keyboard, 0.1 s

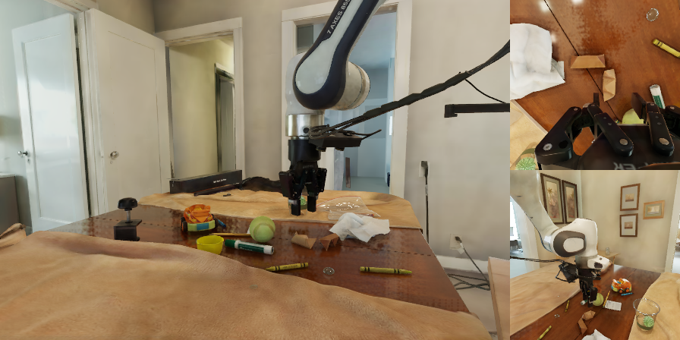R 112 164 652, 0 100 -1, -77 -1 -63, 52. Camera 250, 0 11 99, 100 2 0

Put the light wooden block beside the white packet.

> f8 x1
